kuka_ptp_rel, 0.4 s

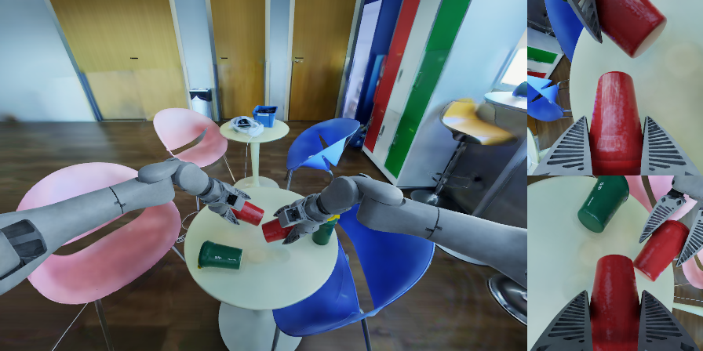R joints -4 -53 -64 -118 -16 -31 51, 570 -37 103, 42 40 -81, 78 29 55, 88. L joints -2 52 65 -96 18 6 -49, 661 109 104, 47 -38 -80, -70 40 -60, 94. Base. Camera 48 25 662, 84 0 -54, 0 -100 0

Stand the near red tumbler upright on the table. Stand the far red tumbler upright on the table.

R: PTP_REL {A1 -0.08, A2 -5.75, A3 -4.26, A4 -4.02, A5 -10.65, A6 10.91, A7 -4.05}
R: GRIP(78.0)
L: PTP_REL {A1 0.25, A2 2.13, A3 3.40, A4 -5.38, A5 11.48, A6 -2.58, A7 3.99}
L: GRIP(82.8)
